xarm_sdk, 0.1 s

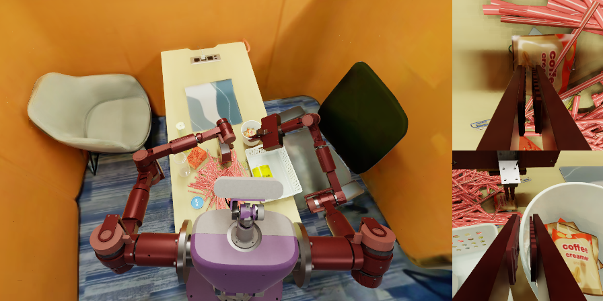R 560 -68 138, 5 76 -64, 99 3 11, 7. L 526 75 29, 0 0 -100, -97 -24 0, 4. Camera -91 45 1225, 47 1 -88, 2 -100 0
right.set_servo_cartesian([560.2, -67.6, 138.0, 169.9, -49.1, 99.6])
right.set_gripper_position(61)
left.set_servo_cartesian([526.3, 75.4, 28.5, -179.8, -0.1, -75.8])
left.set_gripper_position(41)

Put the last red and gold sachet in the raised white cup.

right.set_servo_cartesian([560.1, -67.6, 138.0, 169.9, -49.1, 99.6])
right.set_gripper_position(0)
left.set_servo_cartesian([526.2, 75.3, 26.5, -179.8, 0.0, -75.7])
left.set_gripper_position(39)
